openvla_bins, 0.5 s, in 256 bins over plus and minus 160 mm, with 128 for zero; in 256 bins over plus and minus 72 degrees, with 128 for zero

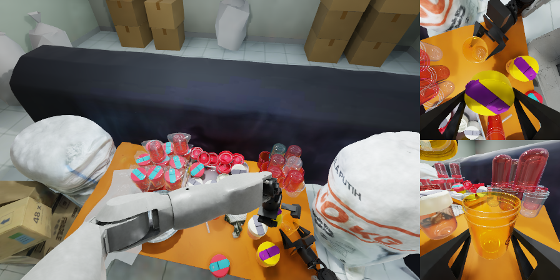R 353 397 851, -39 -62 68, 92 -31 24, 71. L 246 300 754, 29 72 64, -41 69 -59, 82. Base. Camera 965, 0 -66 -75

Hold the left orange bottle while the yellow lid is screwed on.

114 154 117 127 132 135 86 153 141 134 129 126 130 117 128 128 128
